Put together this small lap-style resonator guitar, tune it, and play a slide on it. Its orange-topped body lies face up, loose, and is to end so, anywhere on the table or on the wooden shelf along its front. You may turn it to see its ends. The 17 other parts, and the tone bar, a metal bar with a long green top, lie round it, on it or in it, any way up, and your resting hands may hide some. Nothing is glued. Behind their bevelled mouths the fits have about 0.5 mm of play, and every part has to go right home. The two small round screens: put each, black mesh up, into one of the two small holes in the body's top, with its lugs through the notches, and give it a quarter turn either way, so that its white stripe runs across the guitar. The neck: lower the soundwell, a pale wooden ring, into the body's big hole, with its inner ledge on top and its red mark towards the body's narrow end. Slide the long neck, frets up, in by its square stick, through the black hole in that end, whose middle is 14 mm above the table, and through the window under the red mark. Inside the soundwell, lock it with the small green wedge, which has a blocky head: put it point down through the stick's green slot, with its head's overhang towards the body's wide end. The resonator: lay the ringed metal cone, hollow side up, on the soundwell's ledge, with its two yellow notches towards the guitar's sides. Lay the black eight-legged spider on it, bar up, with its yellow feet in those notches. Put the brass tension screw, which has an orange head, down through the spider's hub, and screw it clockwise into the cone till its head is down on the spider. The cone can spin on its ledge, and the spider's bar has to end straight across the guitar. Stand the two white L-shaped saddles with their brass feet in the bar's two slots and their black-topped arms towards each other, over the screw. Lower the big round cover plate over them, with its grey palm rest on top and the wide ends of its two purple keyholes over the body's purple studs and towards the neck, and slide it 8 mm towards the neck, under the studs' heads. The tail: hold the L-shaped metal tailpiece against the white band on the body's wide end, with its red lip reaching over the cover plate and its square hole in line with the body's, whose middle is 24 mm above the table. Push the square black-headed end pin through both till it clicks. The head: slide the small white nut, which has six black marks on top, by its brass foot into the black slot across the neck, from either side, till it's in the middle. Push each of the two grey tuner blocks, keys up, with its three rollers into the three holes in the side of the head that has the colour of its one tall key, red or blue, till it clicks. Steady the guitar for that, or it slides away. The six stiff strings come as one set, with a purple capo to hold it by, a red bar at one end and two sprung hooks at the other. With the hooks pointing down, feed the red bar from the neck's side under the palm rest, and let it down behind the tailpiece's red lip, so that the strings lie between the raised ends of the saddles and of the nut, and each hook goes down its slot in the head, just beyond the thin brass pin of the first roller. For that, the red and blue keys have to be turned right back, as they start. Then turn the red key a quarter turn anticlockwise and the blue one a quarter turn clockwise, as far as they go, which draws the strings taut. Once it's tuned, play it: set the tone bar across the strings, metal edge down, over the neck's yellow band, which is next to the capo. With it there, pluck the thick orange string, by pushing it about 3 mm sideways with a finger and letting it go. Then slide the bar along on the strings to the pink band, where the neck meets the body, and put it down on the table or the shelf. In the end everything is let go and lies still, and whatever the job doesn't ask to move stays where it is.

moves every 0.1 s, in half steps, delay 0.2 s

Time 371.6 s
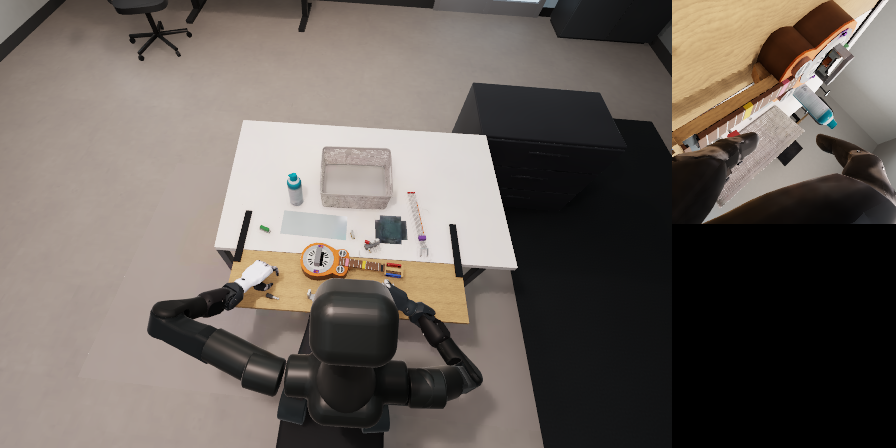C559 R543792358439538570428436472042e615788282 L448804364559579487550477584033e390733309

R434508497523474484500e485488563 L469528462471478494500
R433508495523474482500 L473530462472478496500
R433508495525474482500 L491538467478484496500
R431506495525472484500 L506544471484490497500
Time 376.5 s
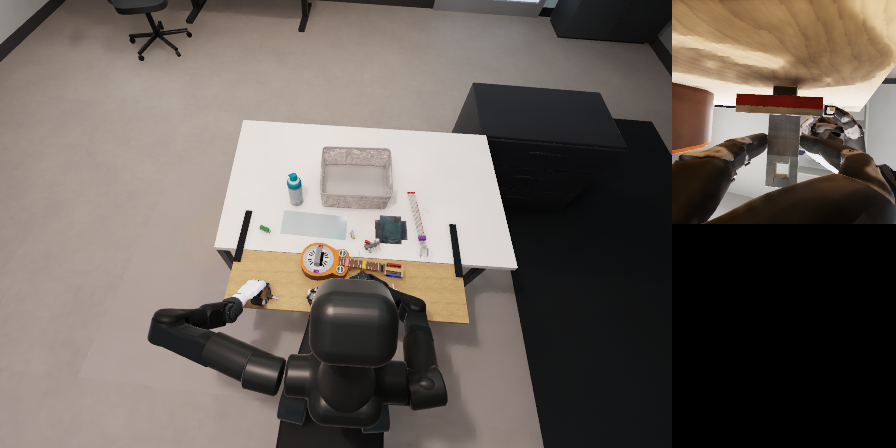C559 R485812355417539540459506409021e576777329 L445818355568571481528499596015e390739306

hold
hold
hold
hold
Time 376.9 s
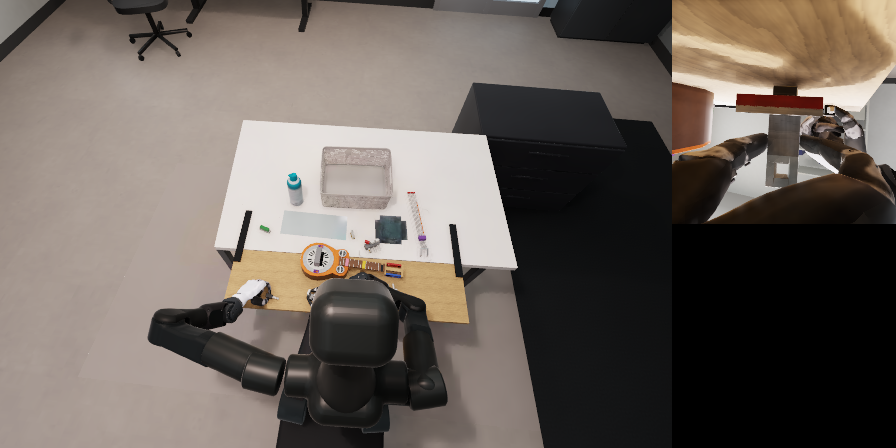C559 R485812355417539539459505409021e576776329 L444818355568571481528499596015e390738306

R500486502 L500486500
R502474502 L498474500
R502466504 L498466500
R505464508 L498462504
R504478506 L500474504
R504490506 L502488504
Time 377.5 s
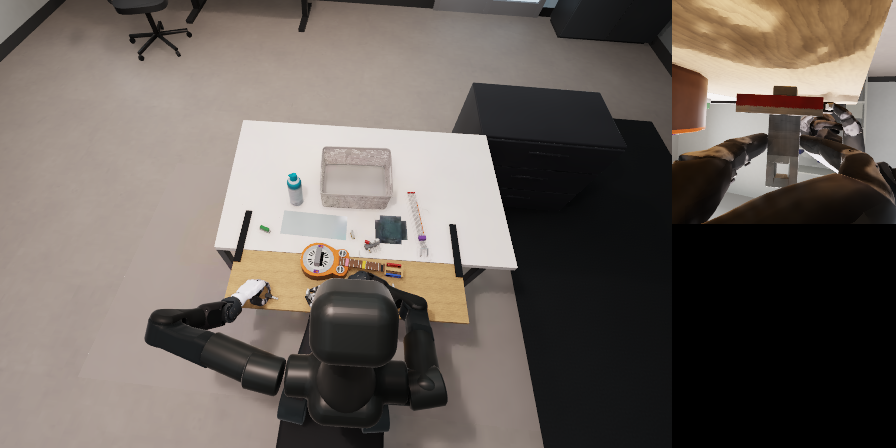C559 R484807354416539538460504408021e577775330 L444813354568571481527500596015e389736305

R504500506 L502496502
R504500504
R504500504
R502500504
hold
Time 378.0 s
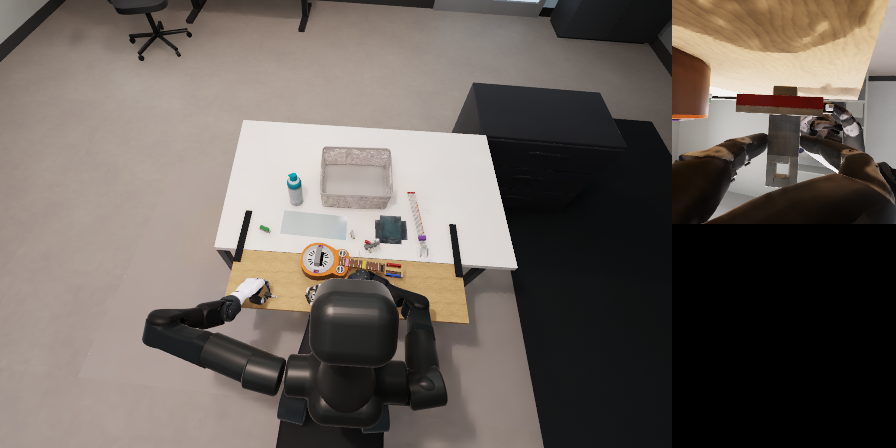C559 R485806354416539539460505408021e579774331 L445812354568571481527499596015e389734304

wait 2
R516478497491506507490
R529456492481512514490
R539446491475514518490
R543448491471514518490
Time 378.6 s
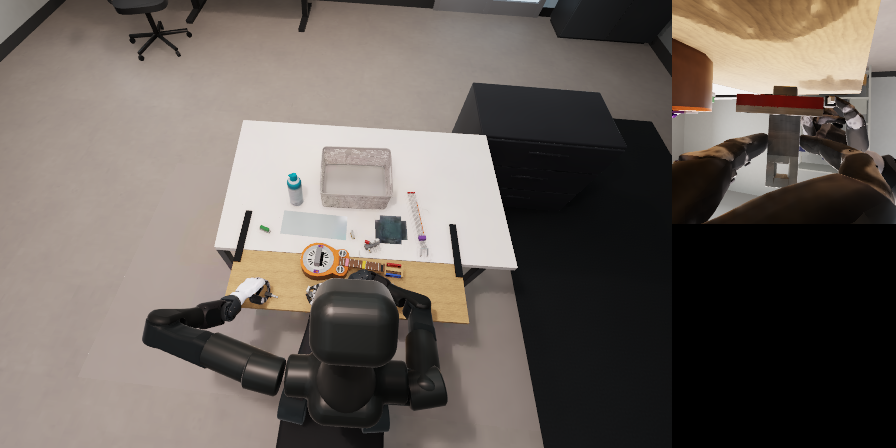C559 R486800355416537540456497410021e582774330 L445812354568571481528499596015e389734305

R538450495471514518490e553500480
R534454497471514518490e545500480
R528460498471514518490
R524464498471514518490
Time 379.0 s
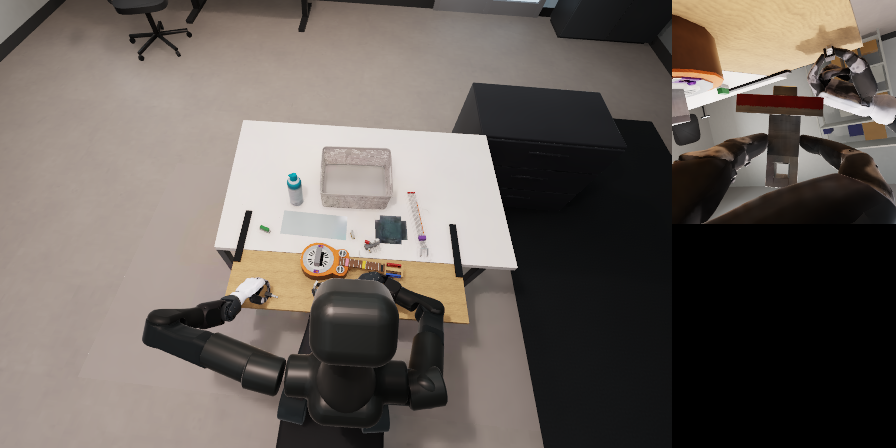C559 R493788354415534541450472418021e592775326 L445812354568571481528499596015e389734305

R520468500469512518490
R518470501469512518490
R516474503469512518490
R514478503469510518490
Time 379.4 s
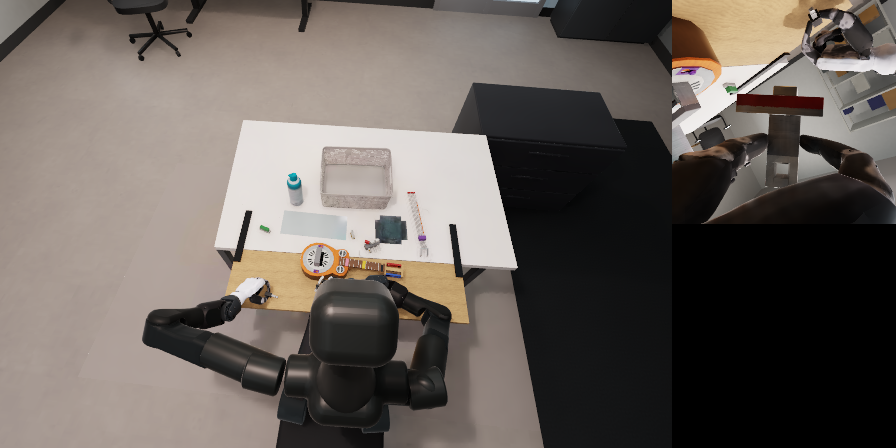C559 R497780355415531542448448432021e596777322 L445812354568571481528499596015e389734305

R512482505467510517490
R510482505467510519490
R510484505469510518490
R511488507467510519490
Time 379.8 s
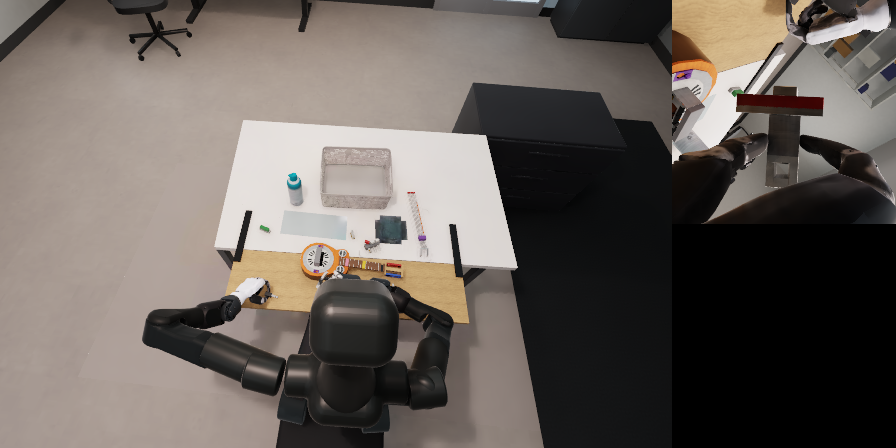C559 R499775357414530541451428451021e598780317 L445812354568571481528499596015e389734305

R511490507467508519490
R510492505468506521490
R510492505468506521490
R510494505468506521490 Le503492510
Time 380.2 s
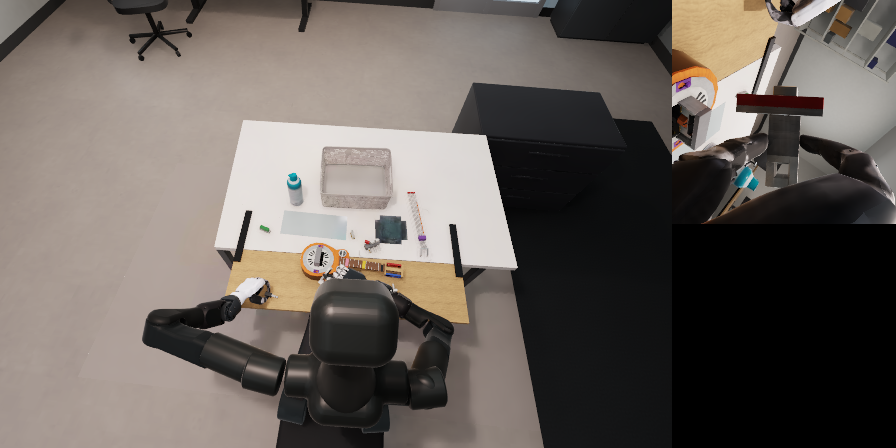C559 R502772360413528540459413473021e598784313 L445812354568571481528499596015e389734305

R512496505468506521490 Le503492510
R512498505468506521490
R514498505468504521490
R514498505468504521490
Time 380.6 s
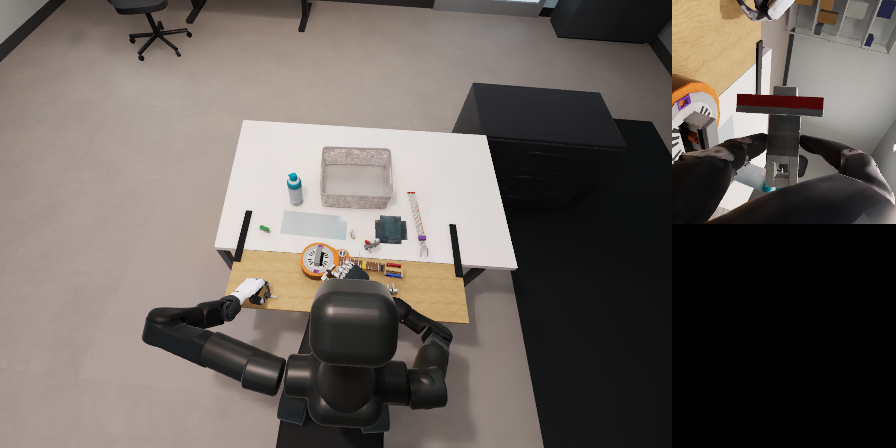C559 R505771362411525538471404496021e597788308 L444812354567571481527500596015e389733305

R516500505470504520490 L523490510506504496490
R516500503470504522490 L544478523511508493490
R514502505472504520490 L560472527513512491490
R512504503475502518490 L567468533515512491490
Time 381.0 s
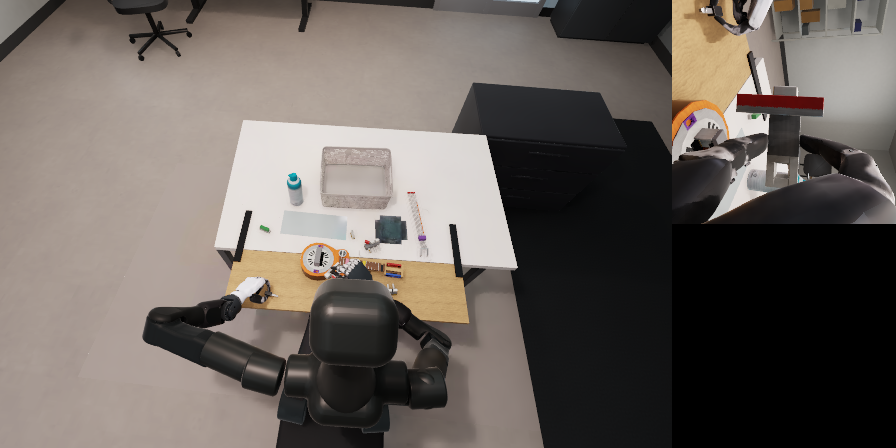C559 R509770364408520534486403519021e597791304 L447810356569570482529496596015e390734307

R510504501479502516490 L563470531513512493490
R510504501481502516490 L563470531513512493490
R508504501481502518490 L563468533513512491490
R510506501479502518490 L565468533515512491490
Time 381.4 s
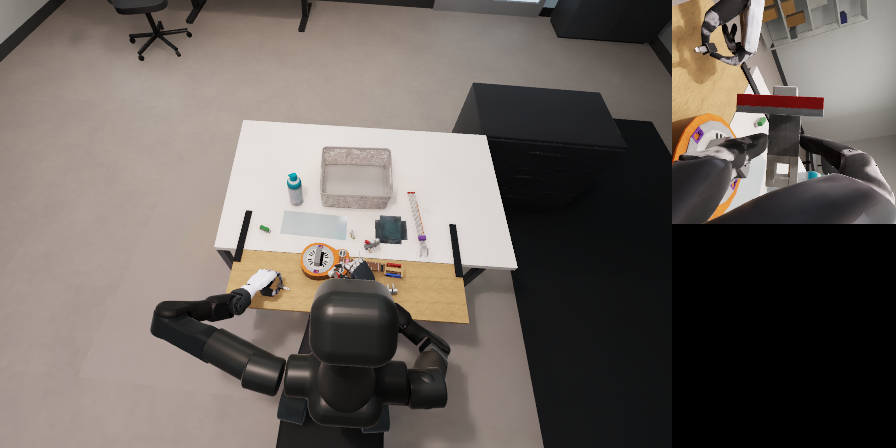C559 R511770365407514533497406534021e596794300 L459804362572568483536486592015e392737312

R504504500487500509490 L542478521512508495490
R504504500489500509490 L542480523510508495490
R506504502483502515490 L550476528511510493490
R506508502481502518490 L563470533515512491490
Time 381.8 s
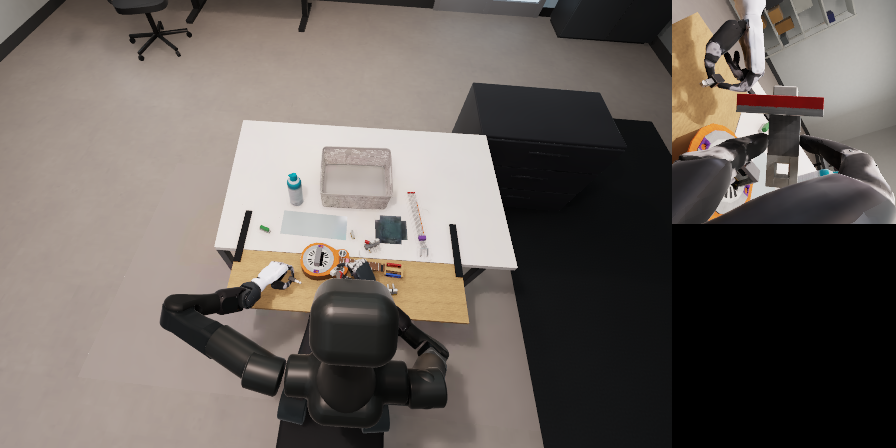C559 R513771366406510531505411544021e594796297 L469799366574565483541477588015e396739318

R502508500487500511490 L540480523510508495490
R502508500487500511490 L540480521510508495490
R502510500483500515490 L550474526511510493490
R500514500481500518490 L563468531513512491490
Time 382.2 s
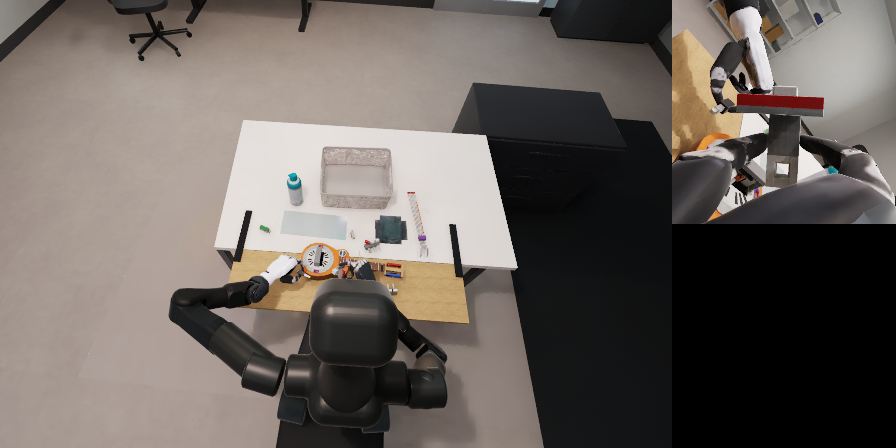C559 R514772366405504531514417554021e593798294 L478795371576563484545468584015e400741324

R496518500480500522490 L569466531515512491490
R494520500478500524490 L564470527515512493490
R492518499483500519490 L550478520511510493490
R488520499485500519490 L540486503506506496490
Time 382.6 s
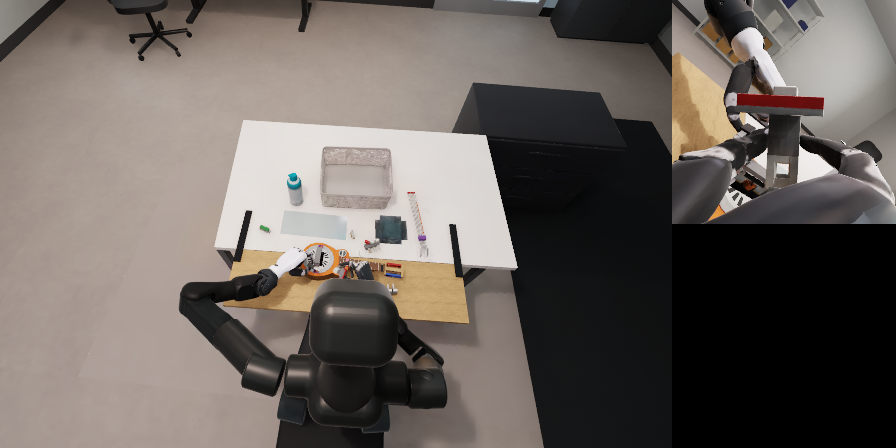C559 R514775367405495530524428565021e589800291 L490790377578560483549458577015e405743329

R484524499484500521490 L533494489
R480526500483500519490 L531496485
R486514497489500511490 L521496488
R486512497493500509490 L510496495
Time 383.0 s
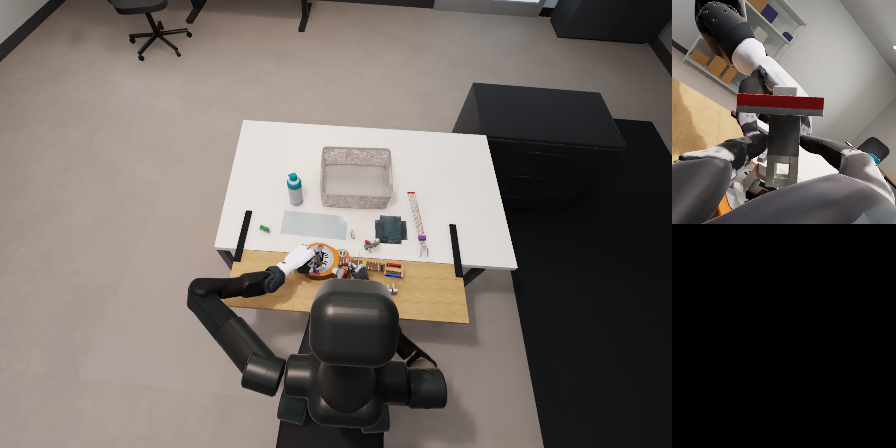C559 R512779367406486531533439572021e584802289 L496788377579559483550455574015e408745332

R486512497493500511490
R484514499493500511490
R486514499495500508490
R486512499495500508490
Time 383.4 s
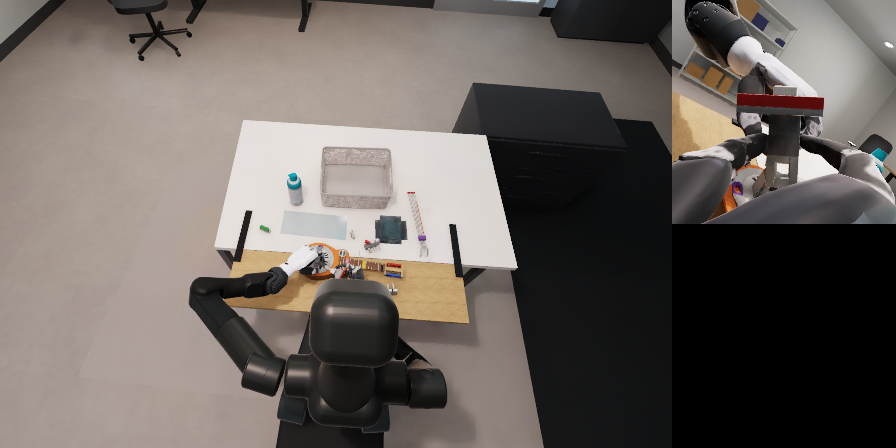C559 R510781368407482532537444575021e580804287 L498787376579559483550455574015e409745333

R486512499493500509490
R486510497495498508490
R490506497
R496504496
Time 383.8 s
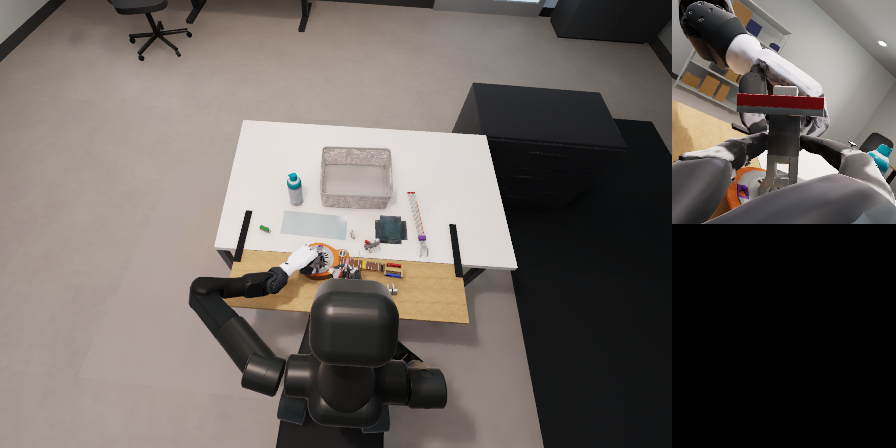C559 R509783368408479533539449577021e577804287 L498787376579559483550455574015e409745333

R498502496
R498502496
R498500496
R496500496
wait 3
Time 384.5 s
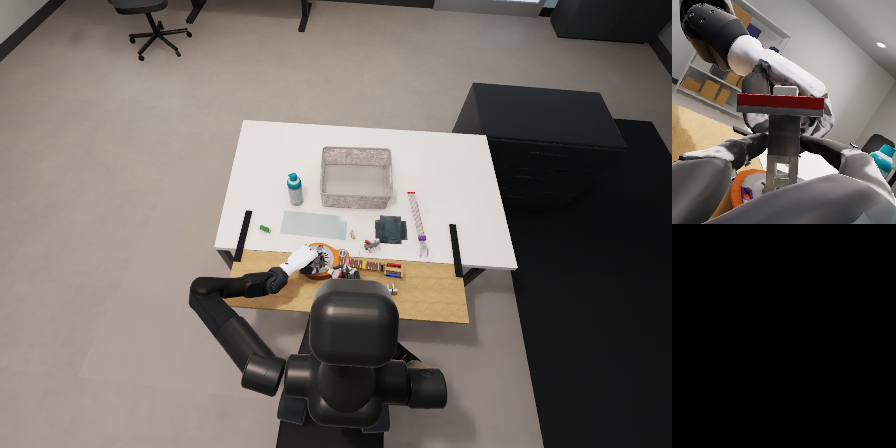C559 R508784368408478532539450577021e577804287 L498787376579559483550455574015e409745333

hold
L504504496500496498490
L507504491500494494490
L509506489498496494490
L504508494
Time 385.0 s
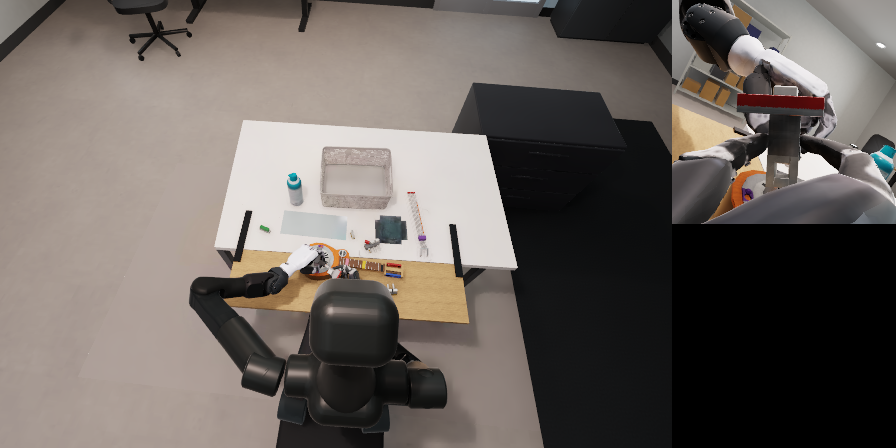C559 R508784368408478532539450577021e576804287 L498786376580558486548453574015e409745333

hold
hold
hold
hold
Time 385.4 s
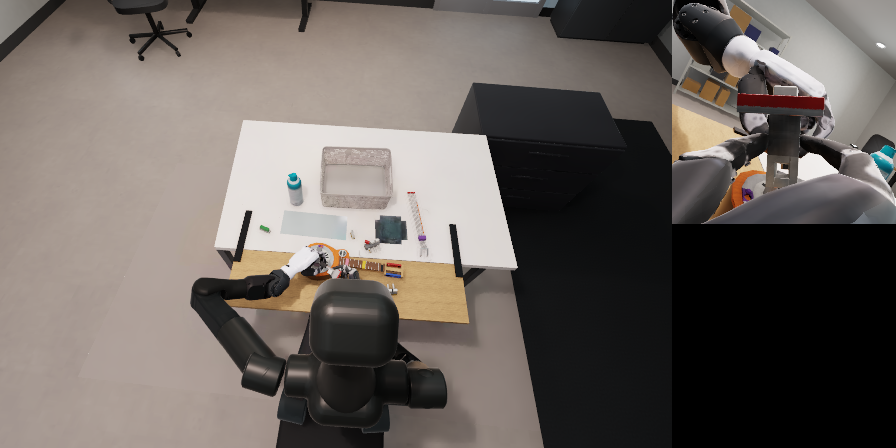C559 R508784368408478532539450577021e576804287 L499787375581557486547453575015e409747333

L500502498498500496490
L500502496
L502504494
L504500496
L504500496
L506500496
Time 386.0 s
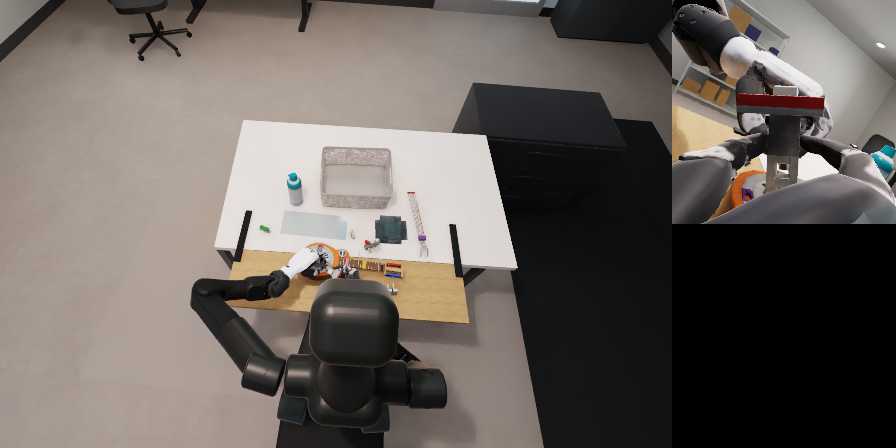C559 R508784368408478532539450577021e576804287 L499788375581556485546453576015e409747333

L506500496
L508500495e507490509
L507498493e509490511
L509500491
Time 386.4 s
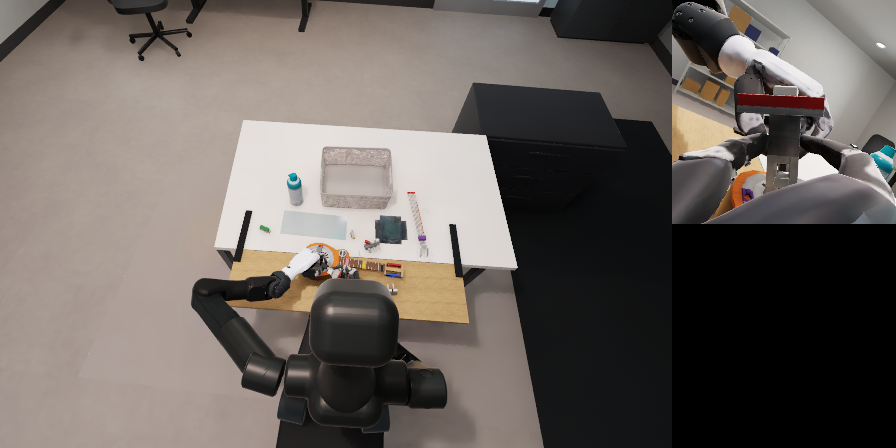C559 R508784368408478532539450577021e576804287 L500788374582555486545453576015e410748333

L513496491
L515498489
L509500493
L509498493
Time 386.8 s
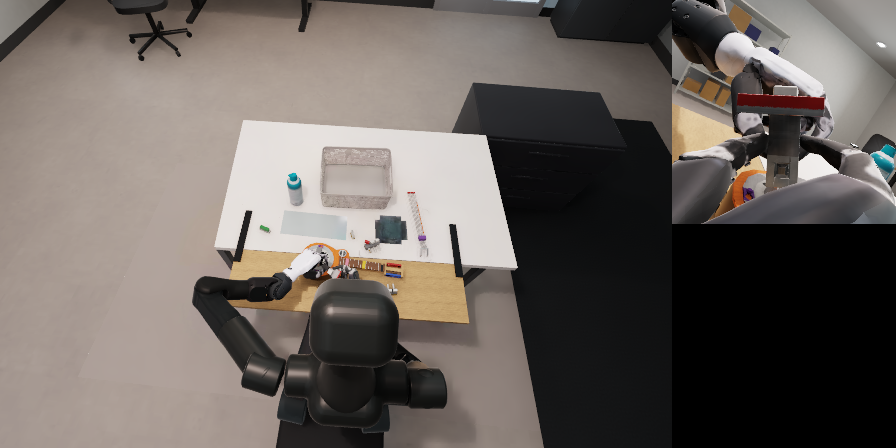C559 R508784368408478532539450577021e576804287 L502788373582556485546453576015e411747334

L511498491e511488513
L511498491e513486515
L511498491
L513498491
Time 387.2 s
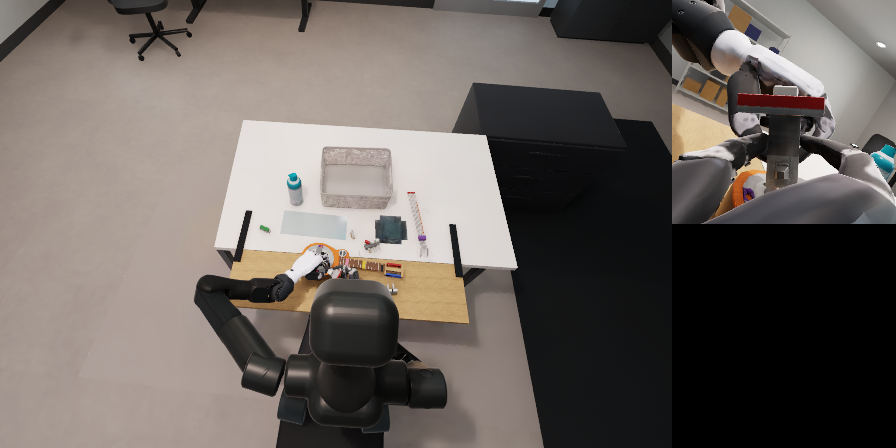C559 R508784368408478532539450577021e576804287 L503788372582555485545453576015e413747336

L511498491
L507498493
L504498498e507490507
L504498498e507490507
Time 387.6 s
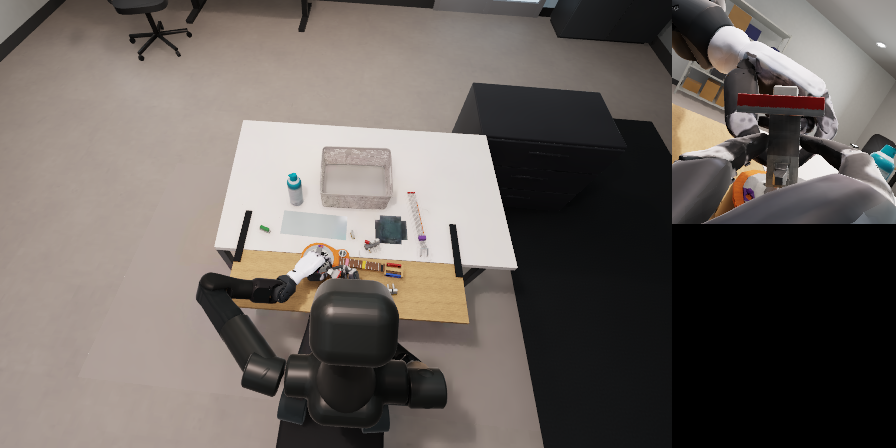C559 R508784368408478532539450577021e576804287 L505788371582556486545453576015e414746337

hold
hold
hold
R502500500500500500529
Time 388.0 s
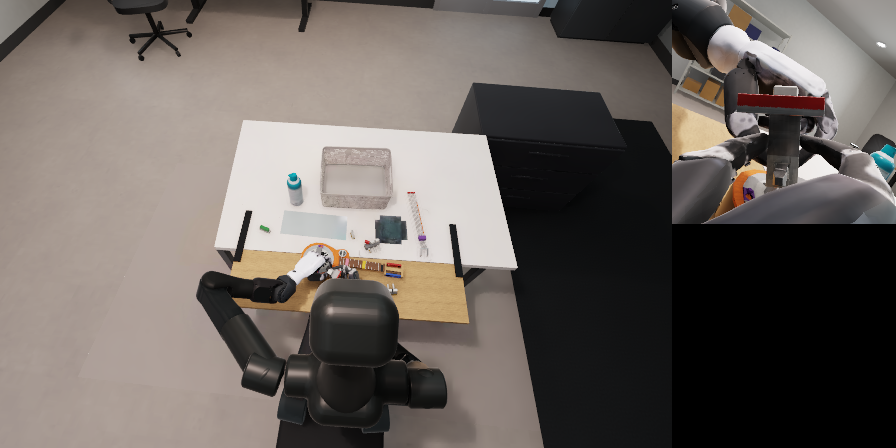C559 R508784368408478532539450577021e576804287 L505788371581556486545454576015e414745338

R500500500500500500529
R500500500500500498517
R500500500500500500505
hold
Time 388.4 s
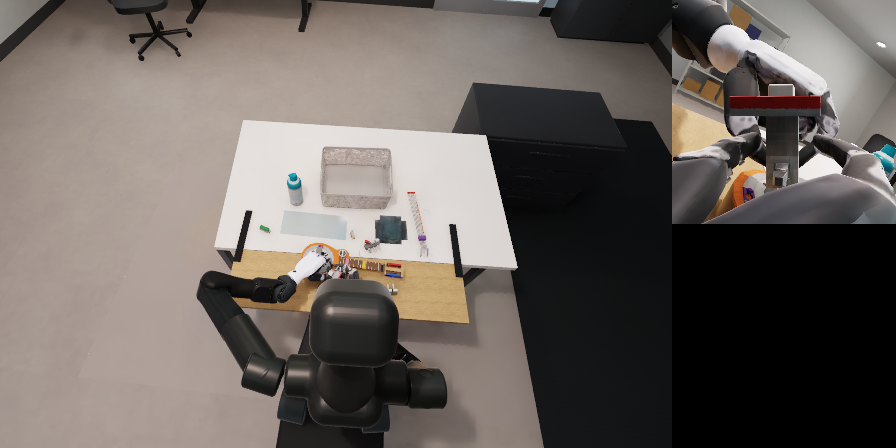C559 R508784368408478532539450577039e576804287 L505787370582556485546453576015e414745338

hold
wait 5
R525504492500500498516
R553508482500500498516
R559516489505496484508
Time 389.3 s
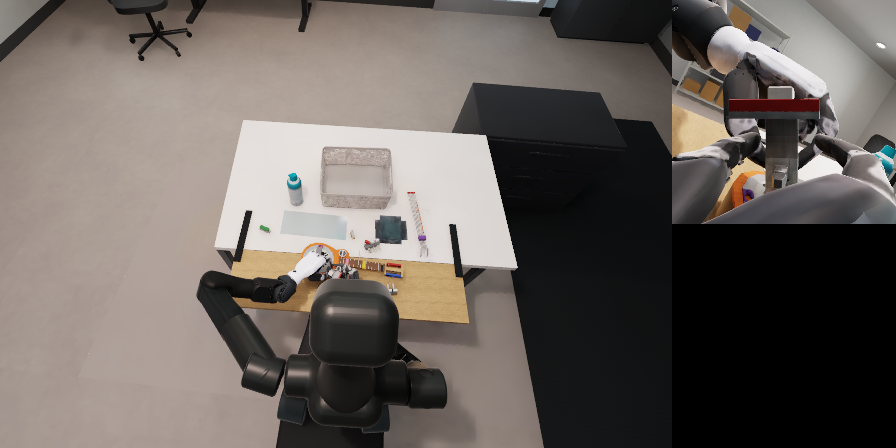C559 R508784367408478532539450577047e579804286 L505787370582556485546454576015e415745338

R554522504510490471500
R547520516511490465500 L471504510504508496490e488480495
R540516523511492461500 L443508519507514493490e472478482
R530512520507494465500 L421516536514510499490
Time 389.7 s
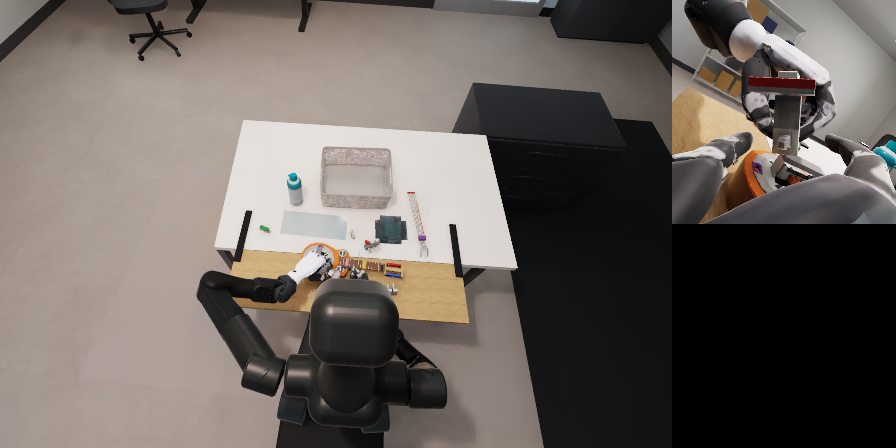C559 R518787366404490526527442577052e589801286 L506787369583553481548452574015e413744337

R526508518506496469500 L421520538514508501490
R523506514506496473500e544468529 L425524536514508501490
R515502509503498484500e532476522 L450522522508504503490
R515504511501500482500 L452524524506496506490
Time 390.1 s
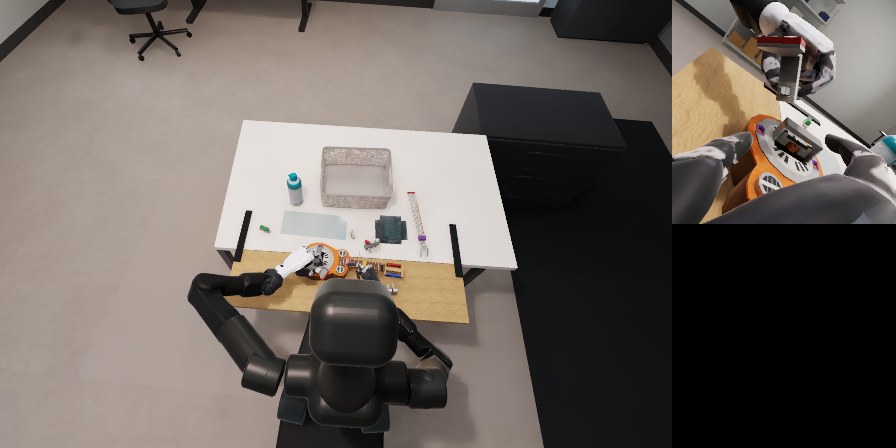C559 R523790369403509522511435575052e598796291 L492788375582553479553443563015e409742334

R517506511500500480500 L446524526508494505490
R521506512500500476500 L434530533509490507490
R515504509501500482500 L452522522505492508490e486516481
R515504511499502482500 L454524522499486510490e484512479
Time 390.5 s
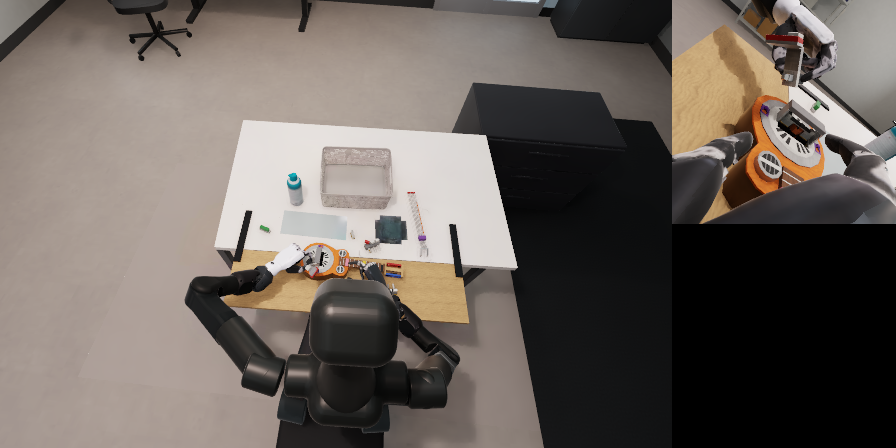C559 R526791371405522522503435576052e604792294 L482793381581557485553442562015e407743332

R519510513496504474500 L446528528495478512490
R521506512496504476500 L444530527495478512490
R523506514494506474500 L446524524489476513490
R526512518489510469500 L448524524481472514490
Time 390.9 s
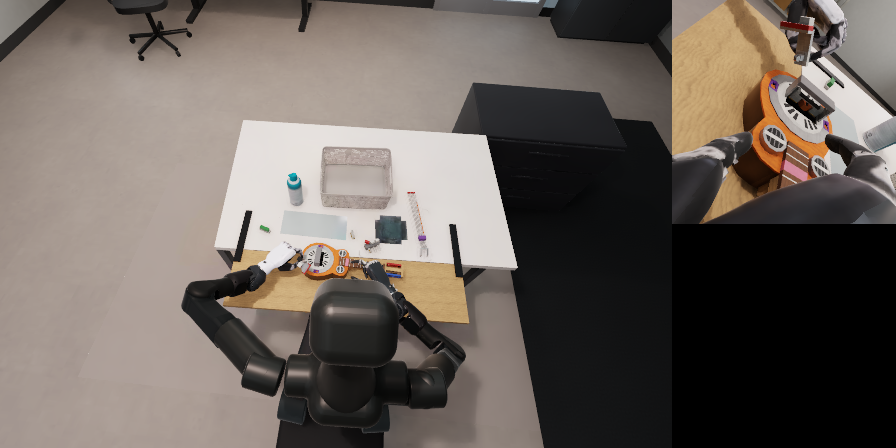C559 R529793373410536523495437578052e607789297 L473797386578563493550447569015e405744329

R530508520487512469500 L454522522479472514490
R528504520486514471500e499492516 L462522521477474512490
R528504520482516473500e455538490 L472518520475476508490
R526504520480518479500 L475518518473478508490
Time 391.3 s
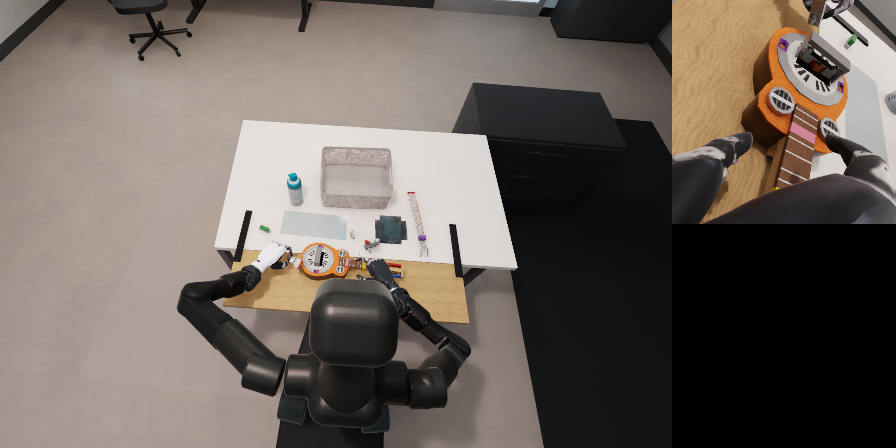C559 R535798377423559525488449585052e607787299 L463804391572569498537464585015e403742328

R515508515475522492500 L481516520472478506490e502496506
R511514511471522494500e393554494 L484514521472478504490e507498509
R509506513472522496500 L493520519472480500490
R503502514476520500500 L501528516474484500490
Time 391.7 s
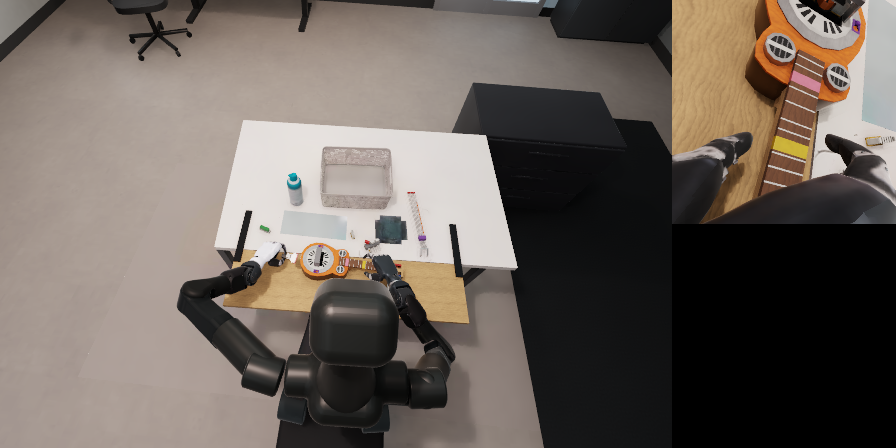C559 R542800381439575524494465594052e596794298 L458807394570571495522485596015e404741329

R497496512486512501500 L505518514486490501490
R491500511494506502500 L513510507496496500490
R494510506496504500500e456510498 L516510501
R496512504496504500500e453514494 L516510499e515498515
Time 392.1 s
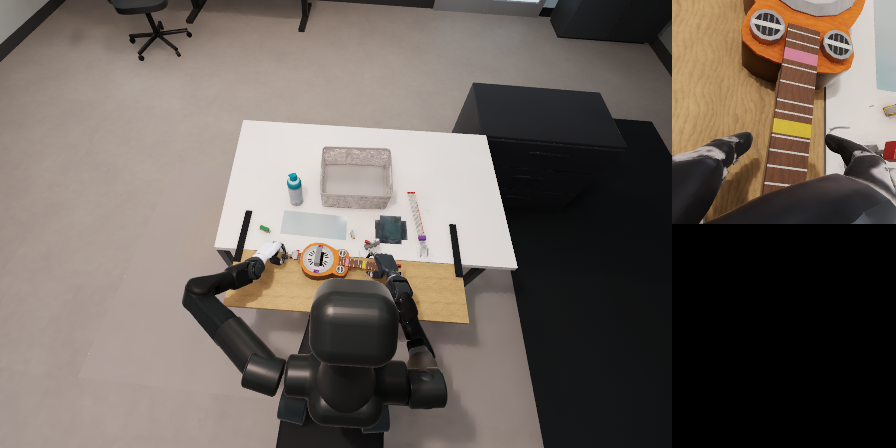C559 R543801383442579521502476597052e583798300 L458812396570571492515497599015e407741332

R490510501494502504500 L514510499e515494517
R492514499494502502500 L514510497
R498514502e461508495 L516506501
R498514502496502498500e453510494 L516506499
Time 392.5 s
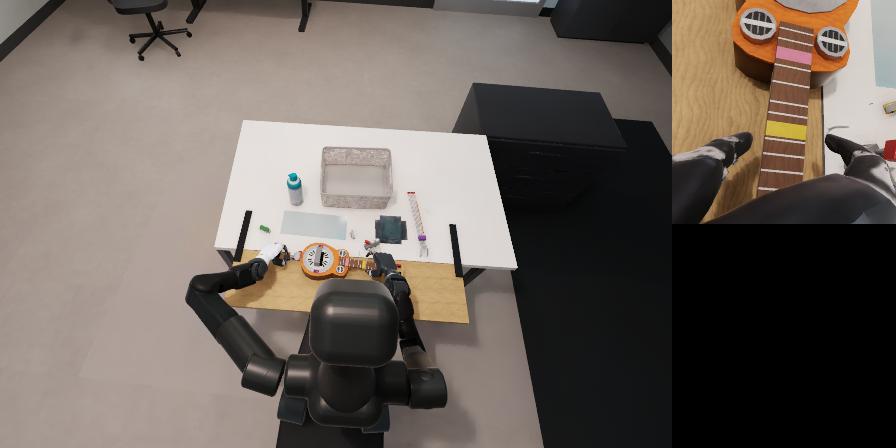C559 R543802384443579520504479598052e577799300 L461814395570571492514497599015e409741334

R492512499494502502500 L510506499
R492504499 L504504500e509492509
Re486502497 Le507492507
Re488502497
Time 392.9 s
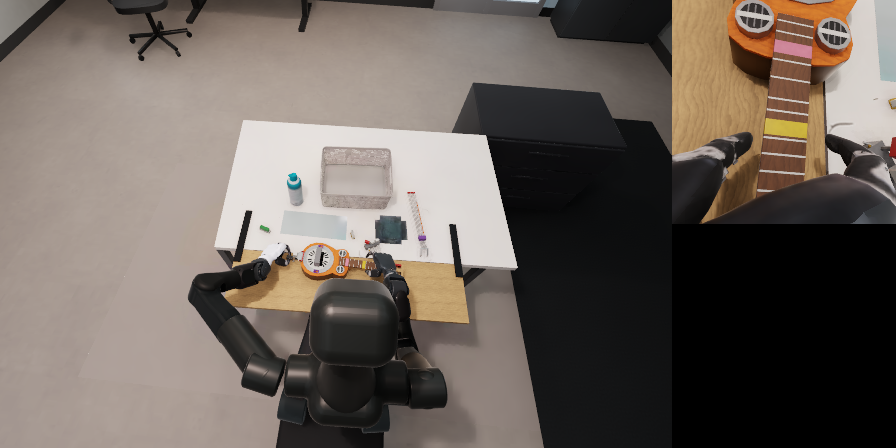C559 R543804384443580519506480598052e572800300 L463815396570571493513497599015e410742335

R498502498 L502496502
hold
hold
hold
